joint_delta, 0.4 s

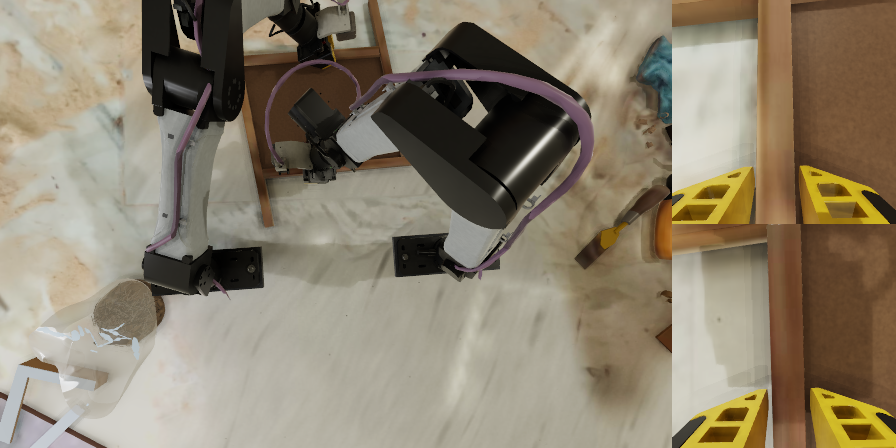R joints 44 118 45 0 -18 -45, 210 34 28, -1 42 -91, 100 3 0, 25. L joints -21 157 119 -38 31 64, 480 -38 25, 1 -56 -83, -100 -3 0, 26. Camera 57 3 673, 3 -4 -100, -7 -100 4

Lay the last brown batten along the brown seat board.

R500501503498500500529 L499492489508502498527
